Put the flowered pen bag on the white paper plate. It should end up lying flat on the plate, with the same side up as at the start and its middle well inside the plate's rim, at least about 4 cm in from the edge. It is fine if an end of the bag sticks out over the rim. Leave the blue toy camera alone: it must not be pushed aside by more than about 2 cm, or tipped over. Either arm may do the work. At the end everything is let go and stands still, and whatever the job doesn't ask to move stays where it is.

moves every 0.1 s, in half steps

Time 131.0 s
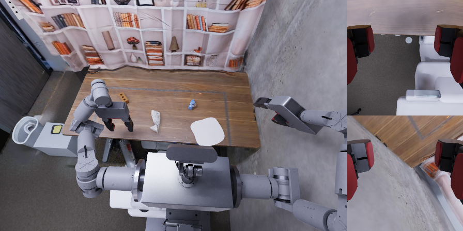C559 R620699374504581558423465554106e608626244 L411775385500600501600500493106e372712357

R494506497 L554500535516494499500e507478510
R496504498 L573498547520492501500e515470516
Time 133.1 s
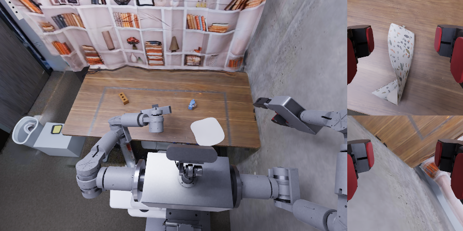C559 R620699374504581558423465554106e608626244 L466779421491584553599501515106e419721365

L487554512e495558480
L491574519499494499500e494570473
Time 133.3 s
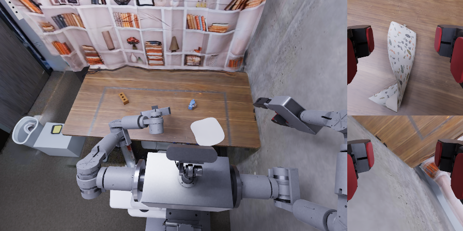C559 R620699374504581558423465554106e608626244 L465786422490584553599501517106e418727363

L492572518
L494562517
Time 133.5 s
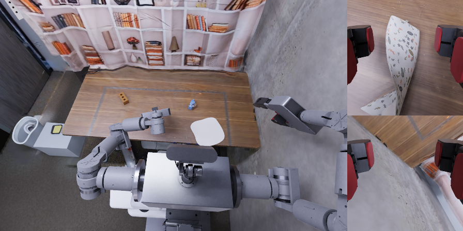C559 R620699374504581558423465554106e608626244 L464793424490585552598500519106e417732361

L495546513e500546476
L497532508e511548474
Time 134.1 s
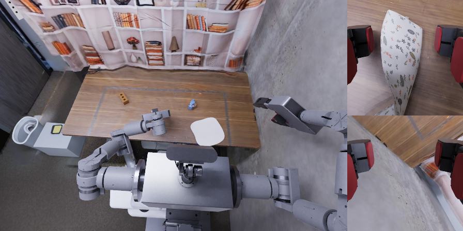C559 R620699374504581558423465554106e608626244 L464800427490585552598501518106e418740356

hold
hold
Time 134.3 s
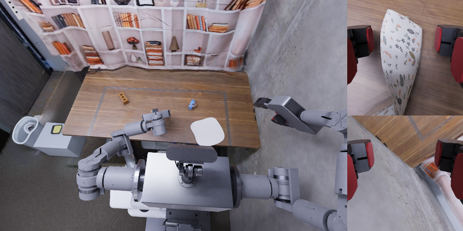C559 R620699374504581558423465554106e608626244 L464800426490585552598501518106e418741356

hold
L500504497501500501482
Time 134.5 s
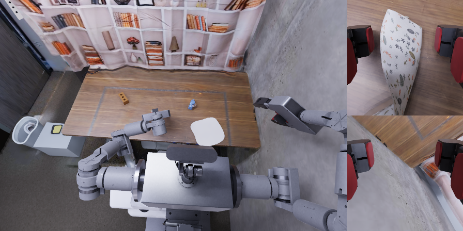C559 R620699374504581558423465554106e608626244 L464800426490584553598501518094e418741356

L499508496501498501482
L499508499500498500486e518526478
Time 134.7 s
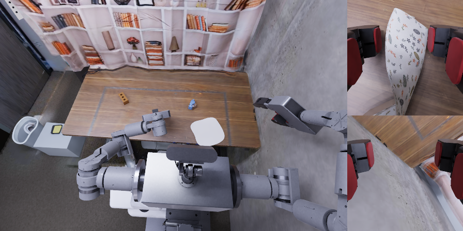C559 R620699374504581558423465554106e608626244 L464801426489584553598501519079e419742355

L500506500500500500486e521530475
L499504499500500500486
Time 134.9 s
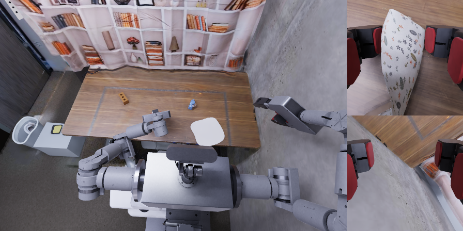C559 R620699374504581558423465554106e608626244 L464801426489584553598501519062e421745353

L500502500500500500484
L500502500500500500464
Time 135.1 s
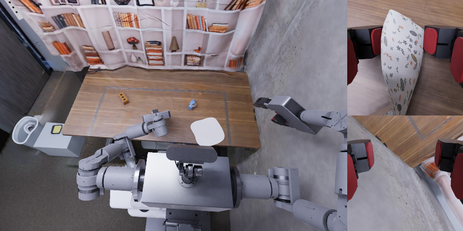C559 R620699374504581558423465554106e608626244 L464802426489584553598501519047e421745352

L500500500500500500474e509510489
L500500500500500500476e510510491
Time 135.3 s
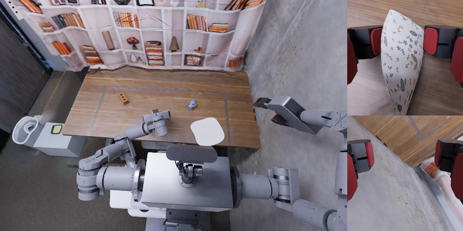C559 R620699374504581558423465554106e608626244 L464801426489584553598501518046e422746352

L500500500500500500476
L500500500500500500476
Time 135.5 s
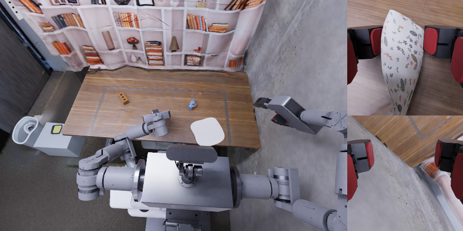C559 R620699374504581558423465554106e608626244 L464802426489584553598501518046e422746351

L501480499
L500460500
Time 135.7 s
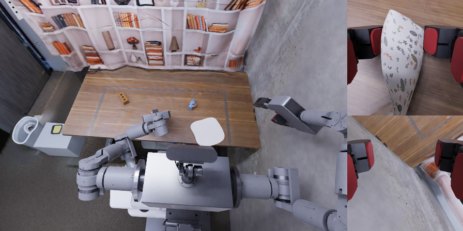C559 R620699374504581558423465554106e608626244 L464801425489584552598502519046e423746352

L511444498
L524432494
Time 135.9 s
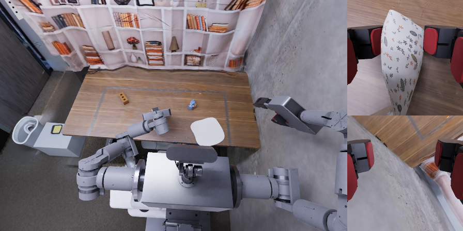C559 R620699374504581558423465554106e608626244 L465793425489584553598501519046e426742354

L514460495
L504490499
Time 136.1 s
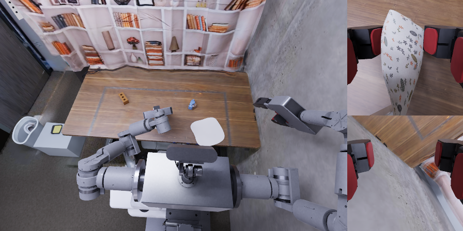C559 R620699374504581558423465554106e608626244 L467789425489584553598501519046e428739355

hold
hold
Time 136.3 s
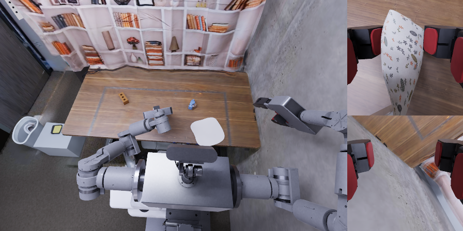C559 R620699374504581558423465554106e608626244 L467789425489584553598501519046e429739355

hold
L514496495500506500490
L526490493501510501490
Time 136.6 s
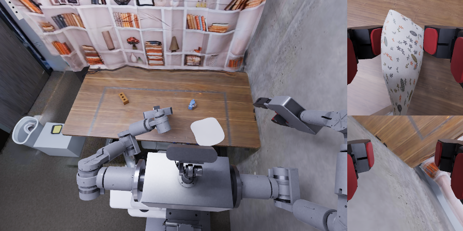C559 R620699374504581558423465554106e608626244 L468789425490584553599501517046e429739355

L557488485503522500490
L586490478503534500490
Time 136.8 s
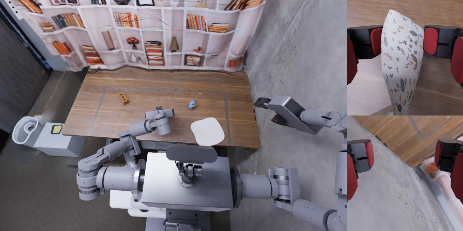C559 R620699374504581558423465554106e608626244 L475787423495583555600502507046e430739355

L606494473503542500490
L617496471504546499490
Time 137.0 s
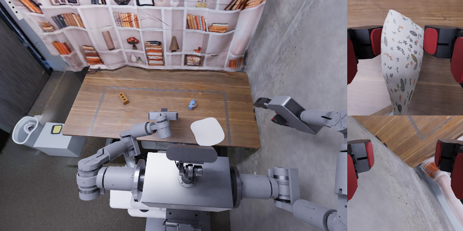C559 R620699374504581558423465554106e608626244 L483787421501583556600502495045e431739354

L620496468504548499490
L623498468504548499490
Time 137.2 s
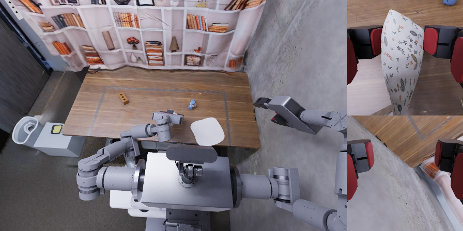C559 R620699374504581558423465554106e608626244 L500786417514582556596502473045e432739354

L622500470503548497490
L622500470501548499490e514504492
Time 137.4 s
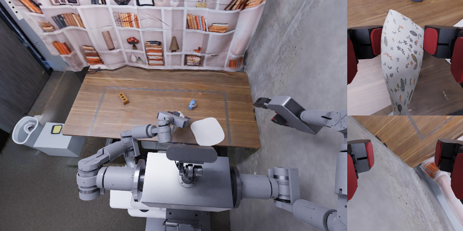C559 R620699374504581558423465554106e608626244 L513786413525581553590502455045e432739354

L622502470501548499490e519504491
L623502468503548497490
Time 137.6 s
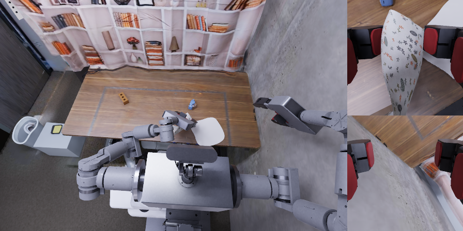C559 R620699374504581558423465554106e608626244 L526787410534581548580502440045e435739354

L625504467501548499490
L620508468501548499490
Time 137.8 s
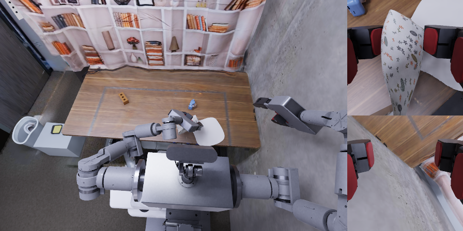C559 R620699374504581558423465554106e608626244 L539788406542581541568502426045e436737354

L623508468500548497490
L623510468499548499490
